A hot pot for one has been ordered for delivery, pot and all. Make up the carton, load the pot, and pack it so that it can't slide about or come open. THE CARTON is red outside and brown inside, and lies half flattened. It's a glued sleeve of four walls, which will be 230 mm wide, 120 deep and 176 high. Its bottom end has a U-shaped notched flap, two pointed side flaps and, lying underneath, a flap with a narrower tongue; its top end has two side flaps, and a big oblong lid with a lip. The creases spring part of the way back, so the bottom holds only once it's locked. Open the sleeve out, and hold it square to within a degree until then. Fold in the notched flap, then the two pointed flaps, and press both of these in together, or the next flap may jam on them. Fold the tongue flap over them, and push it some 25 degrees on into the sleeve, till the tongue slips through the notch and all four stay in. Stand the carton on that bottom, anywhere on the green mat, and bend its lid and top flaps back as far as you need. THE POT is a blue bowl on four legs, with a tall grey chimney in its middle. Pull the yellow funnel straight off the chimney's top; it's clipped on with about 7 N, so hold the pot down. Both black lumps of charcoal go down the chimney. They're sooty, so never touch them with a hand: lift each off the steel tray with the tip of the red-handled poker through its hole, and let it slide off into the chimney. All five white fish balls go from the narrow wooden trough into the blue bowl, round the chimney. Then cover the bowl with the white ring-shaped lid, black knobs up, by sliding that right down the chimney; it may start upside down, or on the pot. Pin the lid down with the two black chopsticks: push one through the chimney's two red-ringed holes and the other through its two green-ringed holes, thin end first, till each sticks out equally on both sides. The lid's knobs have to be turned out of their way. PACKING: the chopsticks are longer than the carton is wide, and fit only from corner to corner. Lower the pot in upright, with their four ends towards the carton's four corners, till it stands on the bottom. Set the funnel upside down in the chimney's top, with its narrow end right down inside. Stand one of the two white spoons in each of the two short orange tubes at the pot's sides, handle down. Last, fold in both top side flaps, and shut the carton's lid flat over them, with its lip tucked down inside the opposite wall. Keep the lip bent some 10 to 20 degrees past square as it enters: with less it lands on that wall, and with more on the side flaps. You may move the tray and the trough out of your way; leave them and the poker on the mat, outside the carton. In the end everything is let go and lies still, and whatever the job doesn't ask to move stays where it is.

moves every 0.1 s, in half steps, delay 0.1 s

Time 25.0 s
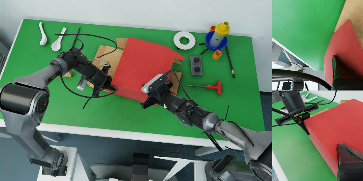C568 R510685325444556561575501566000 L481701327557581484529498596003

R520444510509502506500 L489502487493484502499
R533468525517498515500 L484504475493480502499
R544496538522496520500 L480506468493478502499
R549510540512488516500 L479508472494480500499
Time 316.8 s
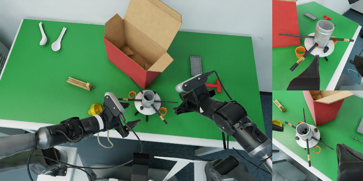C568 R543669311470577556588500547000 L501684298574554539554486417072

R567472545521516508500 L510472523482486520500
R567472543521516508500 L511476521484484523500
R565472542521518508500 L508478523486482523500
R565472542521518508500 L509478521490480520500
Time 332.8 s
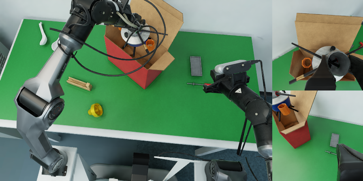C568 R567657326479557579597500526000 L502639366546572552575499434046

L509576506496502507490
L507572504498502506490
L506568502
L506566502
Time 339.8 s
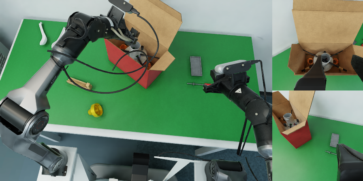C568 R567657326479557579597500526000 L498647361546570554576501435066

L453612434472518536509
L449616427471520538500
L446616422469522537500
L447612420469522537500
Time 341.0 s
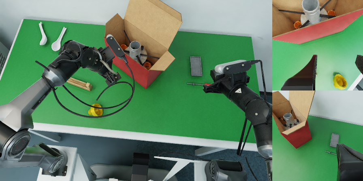C568 R567657326479557579597500526000 L480674335529591529551511415080

L434598412469524537500
L433598410469524537500
L432594405469526537500
L435588408469524537500
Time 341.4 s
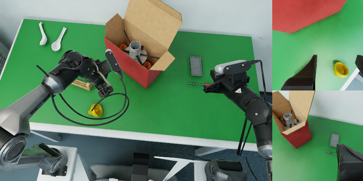C568 R567657326479557579597500526000 L473683326520596520541510409080

L448572424473520530500
L450564431474518528500
L451560433474516526500
L453558434474516526500
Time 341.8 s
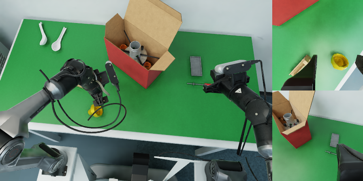C568 R567657326479557579597500526000 L469690320513598514533509406080

L455554436477514525500
L458550441477512523500
L459546446478512521500
L462542449480510522500
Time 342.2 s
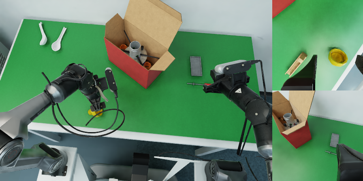C568 R567657326479557579597500526000 L466694316509599510528507404080

L461542450480510522500
L461542450480510522500
L461540450480510520500
L466536456481508518500
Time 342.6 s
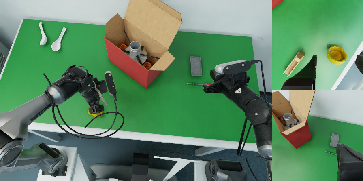C568 R567657326479557579597500526000 L465695314506599508525506403080

L470532459481508518500
L471530461483506516500
L471530461483506516500
L470530463483506516500
L470530463481506516500
L470530463481506516500
L470530463481504518500
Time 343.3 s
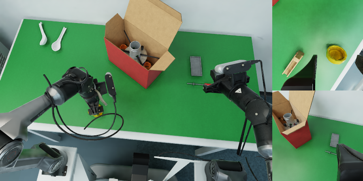C568 R567657326479557579597500526000 L464696313506599508524506403080

L469530463483504518500
L469530463483504518500
L471530461481504516500
L471530461481504516500
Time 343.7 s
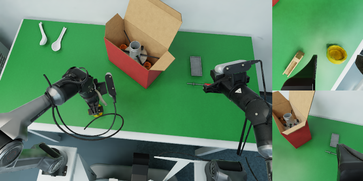C568 R567657326479557579597500526000 L464696313506599508523507403080

L471530461481504516500
L470530463481504516500
L470530463481504516500
L470530463481504516500
L470530463481504516500
L470530463481504516500
L474526466484502514500
L475524469484502514500
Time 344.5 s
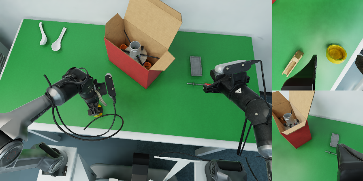C568 R567657326479557579597500526000 L464696313505600508523506403080

L475524471484502514500
L477524471486504515500
L477524471486504513500
L477524471486502513500
L477524471484502512500
L479522472486502513500
L479522472486502513500
L479524472486510513500
L482530468486522513500
L482532466486526513500
L482530468486522513500
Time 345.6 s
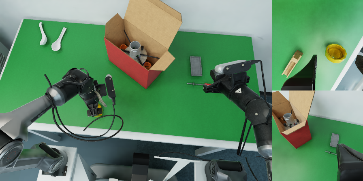C568 R567657326479557579597500526000 L463697312505600507520506402080

L481526472486512513500
L482524475488506513500
L482524475489504511500
L482524475487504511500
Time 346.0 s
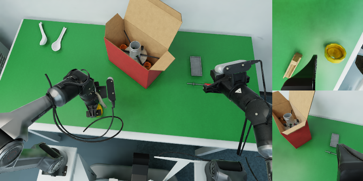C568 R567657326479557579597500526000 L463698311504600506513505401080

L480524474487504511500
L479522476487504511500
L479522476486504513500
L479524476486504513500
L479522476487502511500
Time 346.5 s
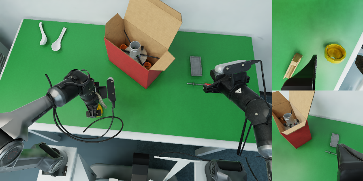C568 R567657326479557579597500526000 L464698311504600506512505401080

L479522476489502511500
L479522476489502511500
L479520476489502511500
L479520476489504511500
L479520476489504511500
L480520474487502511500
L480520474487502511500
L480520474489502511500
L479520476489504511500
L479520476489504511500
L479520476487502511500
L479520476489502511500
L479520476489502511500
L479520476489502511500
L480520474487502511500
L480520474487502511500
L475548471486504515500
L470576465483504518500
L465598460480506520500
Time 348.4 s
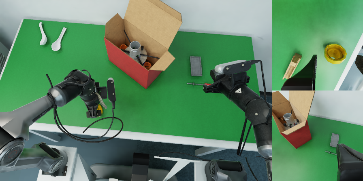C568 R567657326479557579597500526000 L463700310503600505512505401080

L466604458478504519500
L470578463483504516500
L474554466486504513500
L477532471489504511500
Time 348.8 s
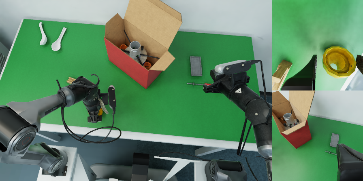C568 R567657326479557579597500526000 L461712308499600501511501401080

L477524471487504511500
L477520471486504513460
L477518469486502513460
L477518471487502511460
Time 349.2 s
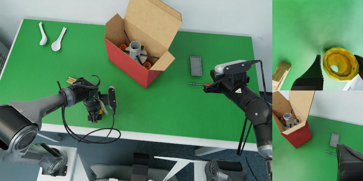C568 R567657326479557579597500526000 L461713308499600501511501401062

L477518471487502511460
L477518471487504511460
L477518471487504511460
L477490471487504511490
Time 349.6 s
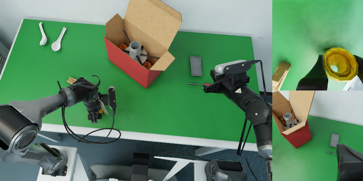C568 R567657326479557579597500526000 L461713308499600501511501401058

L477462471487502511490
L477438471489502511490
L478428473489502511490
L479456472487502511490
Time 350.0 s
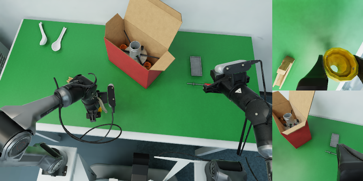C568 R567657326479557579597500526000 L461706308499600501511501401058

L479484472487504511490
L478504473487504511490
L479508476489502511490
L481508476489502511490
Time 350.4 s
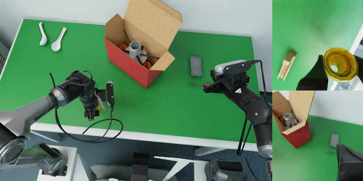C568 R567657326479557579597500526000 L461701308499600501510501401058

L481508476489502510490
L481508476489502510490
L481510476489502510490
L481510476489502511490
L481510476489504511490
L481510476489502510490
L481510478489502510490
L481510478489502511490
L481510478489502510490
L481510476489502510490
L481510478489502510490
L481510478489502511490
L481510478489502511490
L481510476489502510490
L481510476489502510490
L481510476489502511490
L481510476489502511490
L481510476489502510490
L481510478489502510490
L481510478489502511490
L499484504496494499490
L517458529504486486490
L533440548508480477490
L540434552510476472490
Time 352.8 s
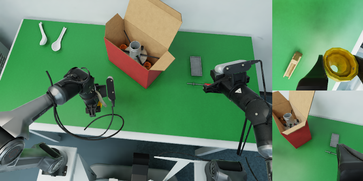C568 R567657326479557579597500526000 L464696313505600506515505401058

L542434552510476470490
L544434553510476470490
L545436557511474468490
L548436562511474468490
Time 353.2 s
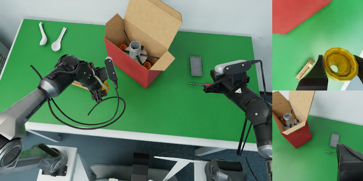C568 R567657326479557579597500526000 L472682324522596519529512405058

L549440565509474465490
L550442567509476465490
L552452570509476465490
L553456572509476465490
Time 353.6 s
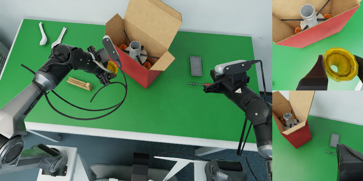C568 R567657326479557579597500526000 L481669337539586534544515412058

L552470570507476467490
L549480567506478469490
L540494554502482476490
L541508554502482478490
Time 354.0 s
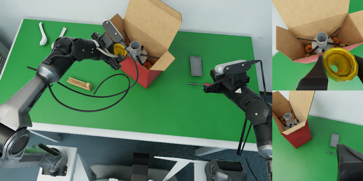C568 R567657326479557579597500526000 L489660349549573548558513420058

L544520559502482478490
L547526558502484478490
L534528534498490485490
L530530527497492487490
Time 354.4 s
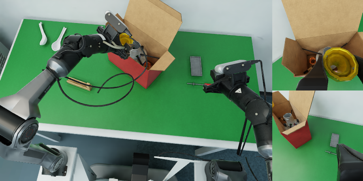C568 R567657326479557579597500526000 L495659360553563557567510427058

L529532522497494489490
L529534524498494491490
L526536519498494493490
L523532514497496495490
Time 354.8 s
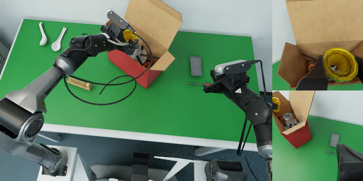C568 R567657326479557579597500526000 L498661365554558561572506431058

L520530511
L518532509495498497490
L519532507
L519532507495498497490
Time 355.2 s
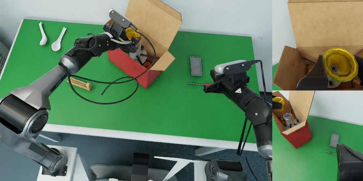C568 R567657326479557579597500526000 L500662368554554564574505433058

L517532505
L515528500
L511526497
L510526494495502503490
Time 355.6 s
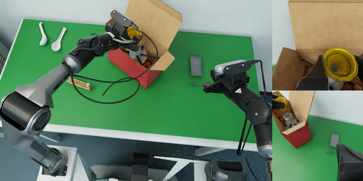C568 R567657326479557579597500526000 L502663370554553565576503435058

L508526492495504503490
L508528492493504502490
L507530489493504504490
L506532491493502504490
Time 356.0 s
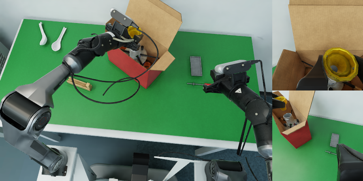C568 R567657326479557579597500526000 L502662370555552566576503435058

L504532491493502504490
L504532491493504504490
L505534489492504506490
L505534489492504506490
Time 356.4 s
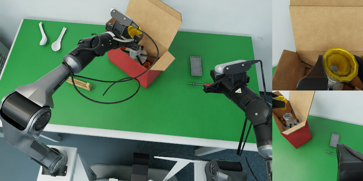C568 R567657326479557579597500526000 L502661370555551566576503435058

L505534489490504506490
L505534489490504506490
L505534489490504506490
L505534489490504506490
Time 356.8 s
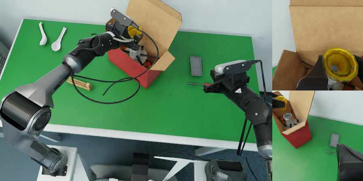C568 R567657326479557579597500526000 L502661370555551566576503435058

L505534489490504506490
L505534489492504506490
L505534489492504506490
L505534489492504506490
L505534489492504506490
L505534489490504506490
L505534489492504506490
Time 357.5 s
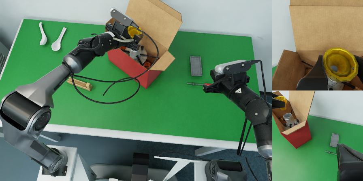C568 R567657326479557579597500526000 L502662370554551566576503435058

L505530489493504504490
L505528489493504504490
L505528489493504504490
L505528489493504504490
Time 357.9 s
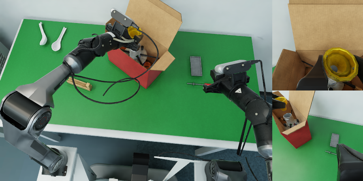C568 R567657326479557579597500526000 L502662370554552566576504435058

L505528489493504504490
L508540486491504504490
L509552482488504505490
L511560480488504505490
L511562480488504505490
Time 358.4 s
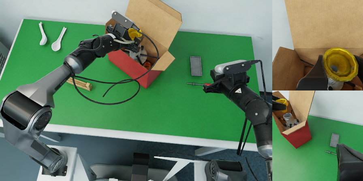C568 R567657326479557579597500526000 L503665369554553565575503434058

L508564486490504506490
L507564489493504504490
L504566491493504502490
L504566491493502502490
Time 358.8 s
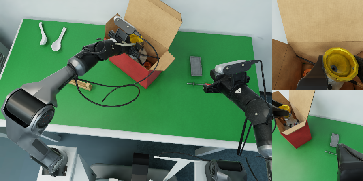C568 R567657326479557579597500526000 L504671368554556563574503433058

L504554493493502502490
L502544492
L503532490494502500490
L503528490496502501490
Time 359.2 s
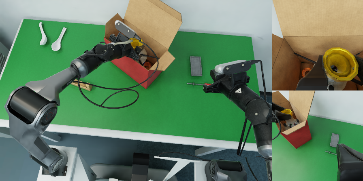C568 R567657326479557579597500526000 L504676368554555563574503433058

L503526490493504502519
L503526490493504502519
L503528488493504502516
L503528488493504502500
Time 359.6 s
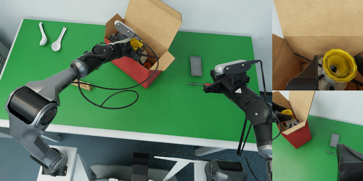C568 R567657326479557579597500526000 L504676368554555564575503434075

L503528488493504502500
L501528488491504502500
L501530488491504504500
L494506478491502504500
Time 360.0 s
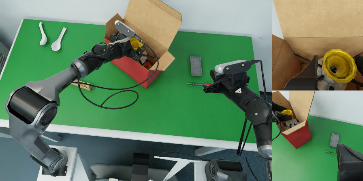C568 R567657326479557579597500526000 L504676369554554564575503434076

L485484469491504504500
L480462459493504502500
L476454456493504502500
L474454456491504504500
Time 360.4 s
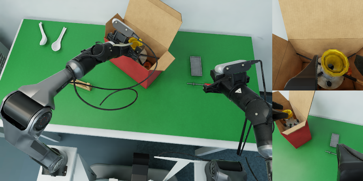C568 R567657326479557579597500526000 L502671366554555564575504433076

L472460457490504506500
L480482468490502506500
L488500482493502504500
L494514490493502504500
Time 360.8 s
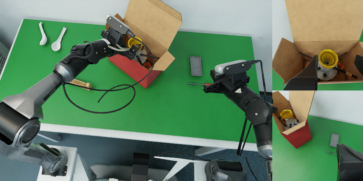C568 R567657326479557579597500526000 L499661361555555563574503433076

L496520491493502504500
L498518491493502502500
L498518493493502502500
L496518493493502504500
L496518493493502502500
L498518491493502502500
L498518491493502504500
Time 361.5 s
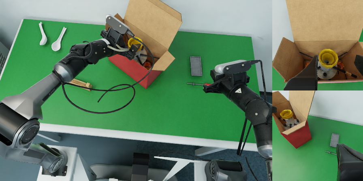C568 R567657326479557579597500526000 L498661361555555563574503433076

L498518491493502504500
L498518493493502504500
L498518493493502502500
L498516493493502502500
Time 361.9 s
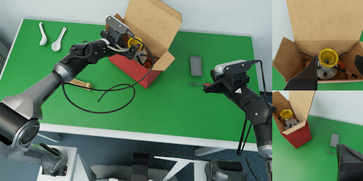C568 R567657326479557579597500526000 L498661361554555563574503433076

L498518491493502502500
L498518491493502502500
L498518491493502502500
L498518491493502502500
L498518491493502502500
L498518491493502502500
L498516491493502502500
L500514494495502503500
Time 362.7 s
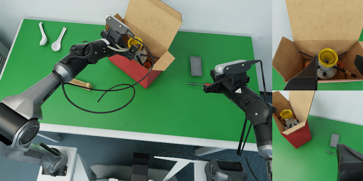C568 R567657326479557579597500526000 L498661360555556562574503433076

L499510496
L499508498
L499508498
L475480522490490506460
